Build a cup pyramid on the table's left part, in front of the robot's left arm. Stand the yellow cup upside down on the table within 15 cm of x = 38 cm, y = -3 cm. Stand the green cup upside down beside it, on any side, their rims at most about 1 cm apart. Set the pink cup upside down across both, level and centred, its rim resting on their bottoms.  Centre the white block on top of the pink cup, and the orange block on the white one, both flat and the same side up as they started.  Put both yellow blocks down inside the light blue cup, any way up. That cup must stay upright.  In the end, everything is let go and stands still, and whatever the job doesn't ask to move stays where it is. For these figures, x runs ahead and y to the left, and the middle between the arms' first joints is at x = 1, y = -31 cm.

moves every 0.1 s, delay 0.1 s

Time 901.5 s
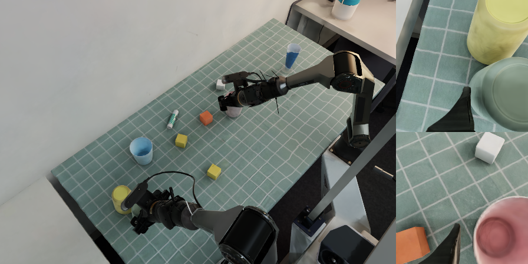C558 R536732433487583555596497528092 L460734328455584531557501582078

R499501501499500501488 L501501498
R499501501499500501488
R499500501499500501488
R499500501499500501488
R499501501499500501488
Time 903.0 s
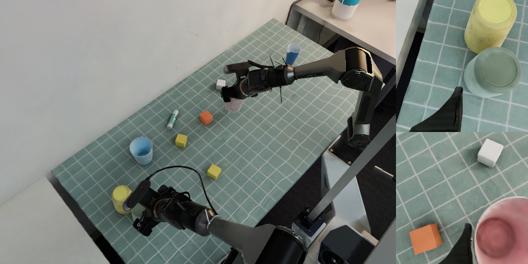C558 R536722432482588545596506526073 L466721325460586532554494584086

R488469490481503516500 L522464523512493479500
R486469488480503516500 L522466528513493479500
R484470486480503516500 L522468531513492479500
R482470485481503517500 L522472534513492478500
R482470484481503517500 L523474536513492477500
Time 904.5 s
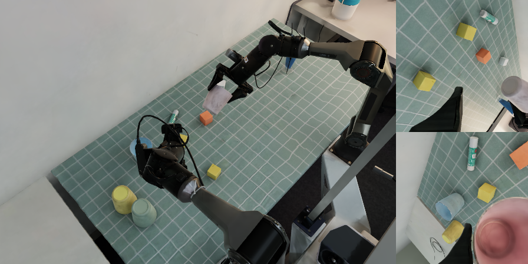C558 R518700413437575480578560482073 L489692363514570570486432572086

R482472489482505517500 L520474539513494480500
R487477494488504513500 L513479529510495486500
R488478496489504512500 L510480525510495488500
R490481498490505510500 L509481523509496489500
R490482498491505510500 L509482522509497490500
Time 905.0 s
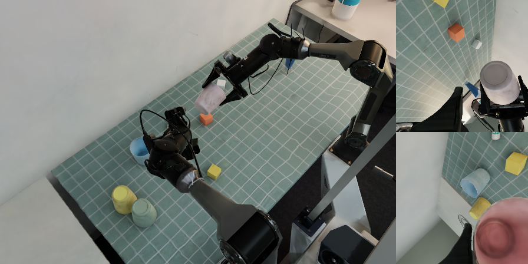C558 R513693408426559468567566466073 L495686375522556580463429560086

R491484499492504509500 L508484520508497491500
R494486501495503507500 L506487514506498494500
R495487501496503506500 L505488512505499495500
R495489502496503505500 L505489511504499496500
R495489501496503505500 L505489511505499496500
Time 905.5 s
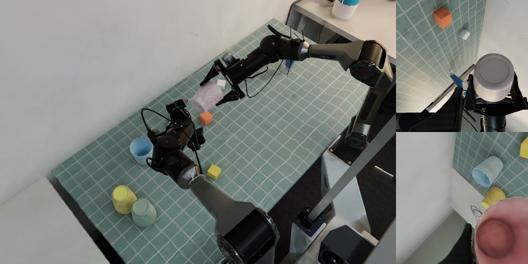C558 R511690406421551465561567458073 L497683381524549584453430554086

R495489501496503506500 L505487512505499496500
R495490501495503506500 L505487512505499495500
R495490501495503505500 L505488511505499495500
R495490502497503504500 L504489509504500497500
R496492503498503503500 L503490506504500499500
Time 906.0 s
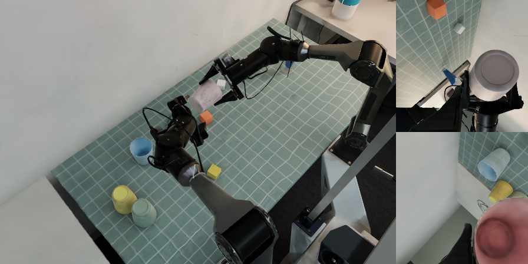C558 R510688405419545464558567454073 L499681384525545586448431551086

R497493504499503503500 L502492505503501500500
R497494504499502503500 L502492504
R498494504499502503500 L503493504
R498495504499502502500 L503493504
R498495504500503502500 L502493504
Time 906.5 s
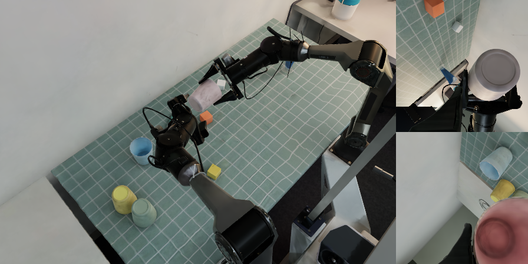C558 R509688405418545464557567453073 L499681384524544586447431550086

R498495504500503502500 L502493503
R498495504499503502500 L502493503
R498494504499502502500 L502492503
R498494504499502502500 L502492503
R498494504499502502500 L502493503
R497494504500502502500 L502493503
R497494504500502502500 L502492503
R497494504499502502500 L502493503
R498494505499503502500 L502493503
R498493504500502503500 L502492503
R497493504500502503500 L502492503
R498493504500502502500 L502493503
R498493504499503502500 L502493503
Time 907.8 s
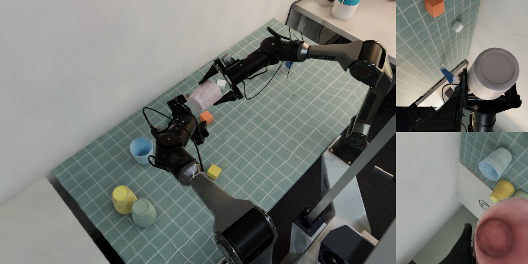C558 R509688405418545464557567453073 L499681384525544586447432550086

R497493504499503502500 L502492503
R497493504500502502500 L502492503
R498493504500502503500 L502493503
R498493504500502503500 L502493503
R498493505500502503500 L502492503
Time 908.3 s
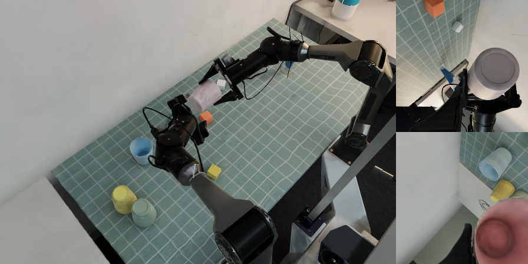C558 R509688405418545464557567453073 L499681384525544586447432550086

R498493505500503502500 L502492503
R498493504499503502500 L502495508503502499500
R497493504499502502500 L502498513504503499500
R498493504500502502500 L504502523505505499500
R498493504500502503500 L506505530505506499500
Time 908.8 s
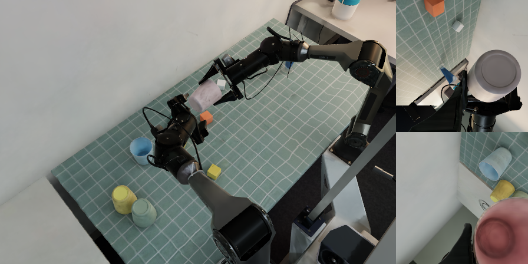C558 R509688405418545464557567453073 L499682386526543586446432550086

R497493504500502503500 L507505533505504500500
R498493504500502503500 L508504532504502500500
R498493504500502502500 L507500525504501501500
R498493505500503502500 L506497519503501501500
R498493504499503502500 L504494512503501501500
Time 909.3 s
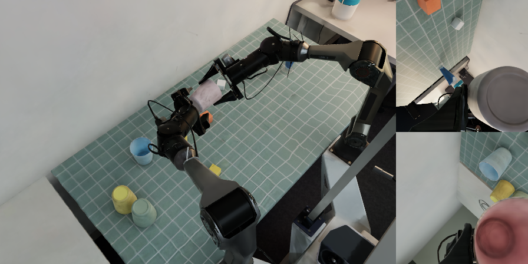C558 R509688405418545464557567453073 L501688397529542586447432551086

R498493504499502503500 L504493508503502501500
R498493504500502503500 L503492506503501501494
R498493504500502502500 L502492505503501501494
R498494504500502502500 L502491504503501501488
R498493504499503502500 L503491504503502500488
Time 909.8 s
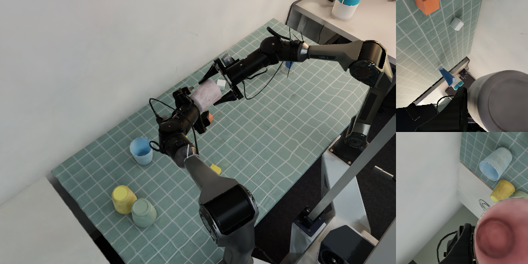C558 R509688405418545464557567453073 L502688398529542586447432551079

R498493504500502502500 L502491504503501500488
R498494504500502502500 L502491504503501501488
R498493504500502502500 L502491504503501501488
R499494503 L502490504504501501488
R499494502 L502490503504501501488
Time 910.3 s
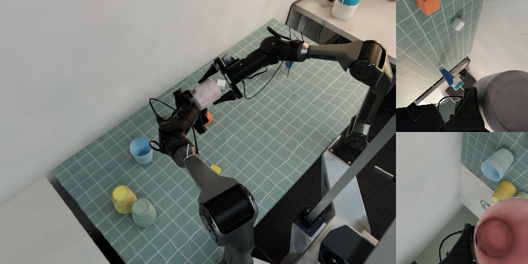C558 R509688406418544465557567452073 L502689398529542586447432551061

R499494503 L502490503504501501494
R499494503 L502490503503501501494
R499494502500501502523 L502490503503501501494
R499494502500501502523 L502490503503501500504
R499494502500501502514 L502490503503501500500
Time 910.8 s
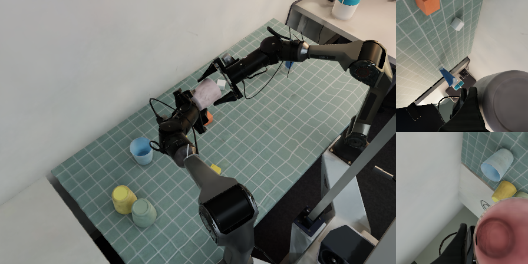C558 R509688406418544465556567452088 L502689399529542586447432551061

R499494502 L502490503503501500500
R499494502 L501490503504501501500
R499495502 L501490503503501501500
R499495502 L501491503503501501500
R504493504 L498492499
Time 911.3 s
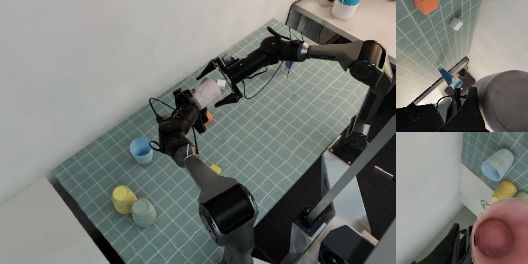C558 R509688406417544465556567452095 L502688399529541586447432550061

R509491506 L495493495
R521486510501499501500 L488494486501502503500
R531483514503498501500 L482495478500503505500
R535486518508493499500 L481496472497505510500
R535491520513489498500 L483496470494507514500
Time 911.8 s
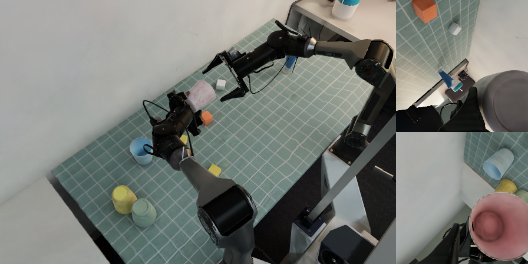C558 R514684409417543465555568452095 L498688396528542586448431550061

R529499523518487497500 L486496469492508517500
R525502525521486497500 L486495469492509518500
R519507527523487497494 L487496468492508519500
R516514529523488497494 L488496468491508519500
R512520531524489497492 L489497468491508520500
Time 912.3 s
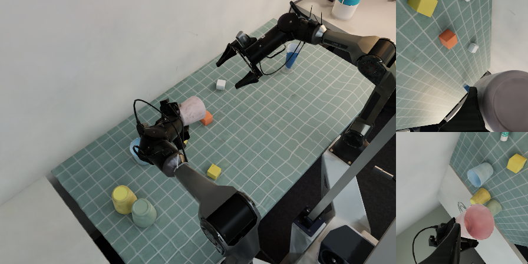C558 R526683419425555463564575481092 L489689383524558577470429563061

R510521531524489497495 L488497468491508520500
R508521531524488497493 L488498467491508520500
R507522531524488497495 L488498467491508520500
R507522530523487496493 L489498467491509520500
R506523530523487496495 L488499467491508520500
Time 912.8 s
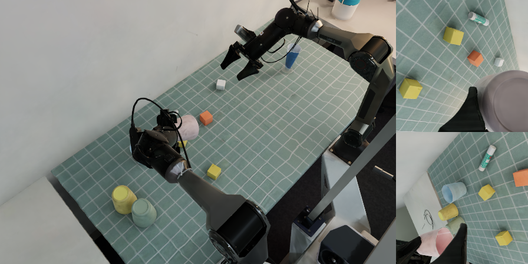C558 R529692430433568471567572516080 L484691370515573566494434575061

R505523530522486495494 L489500467490508520500
R505524530522485495500 L488501467490508520500
R504524529521485494493 L489505466489508519500
R504524529521484494495 L490507466489508519500
R503525528520484493493 L490508466489507519500
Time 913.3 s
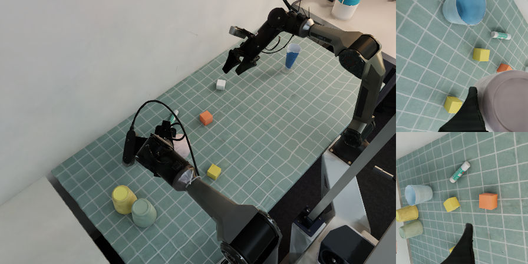C558 R531701440443580479564559549070 L478692358500584555519446582061

R503525528520483493495 L488507467490507519500
R502526527519483492494 L485507468490507520500
R502527527518482492500 L485508469490507520500
R500527526518482491500 L485509470491507521500
R500528524517481491500 L484510471491507521500
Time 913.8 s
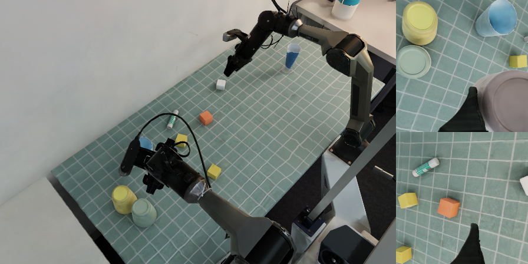C558 R532712451456589488554537576062 L474696345483589543538466586061

R499528521516482491500 L484512474491506520500
R498526517515484492500 L485511478492506518500
R498520514512487494500 L487509484494505515500
R496516512511489497500 L489507488495504513500
R496513511510491498500 L491506492496504511500
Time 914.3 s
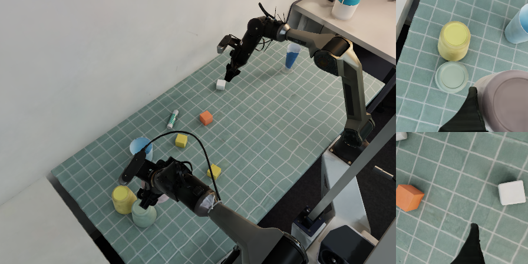C558 R533723457469595495538517591062 L469702336467588535551485585061

R495511510510493499500 L492505493496503510500
R496511508508494499500 L494504495497503508500
R497511507507495498500 L495503497498503507500
R499509505505497498500 L497501498499502506500
R499509504505497499500 L497502499499502506500
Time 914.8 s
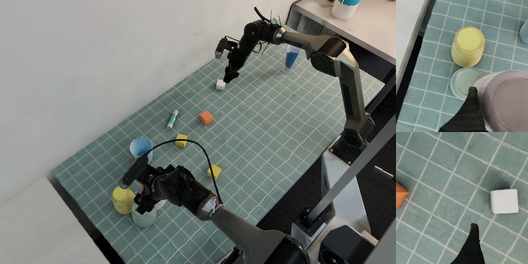C558 R532727460470595501529508595062 L466705333459586531554495584061

R499510504505496499500 L496503499499502506500
R498510504505496499500 L496503499499502506500
R498507503504497499500 L498500500500502504500
R499505502503499500500 L499498501500501503500
R500503502 L500497502
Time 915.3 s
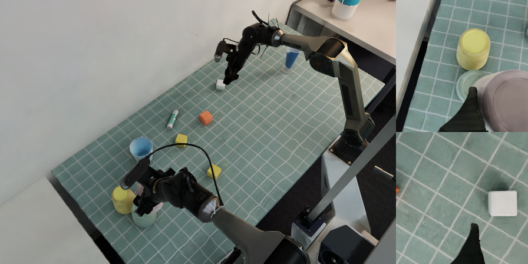C558 R531729460471596504526504597062 L465707332456584530556500583061

R500502502 L500497501
R499500502 L500497501
R499500502 L500497501
R499500502 L500497501
L500497501
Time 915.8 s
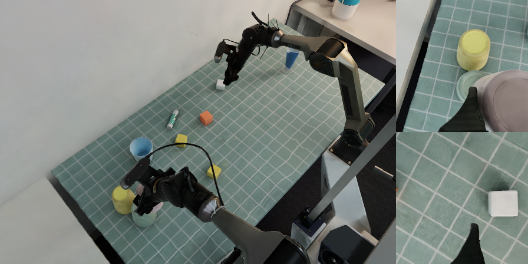C558 R531730460471596505526503597062 L465707332455584530556501583061

L500497501
L500498501
hold
hold
hold
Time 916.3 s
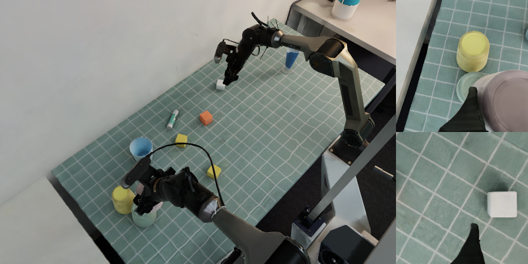C558 R531731461471596506525502597062 L465706332454584530556501583061

hold
R498502502 L497501500
R497505503 L493502501
R493512505500499500500 L484504502
R490519508 L476507503499500501500
R488523507 L469508505
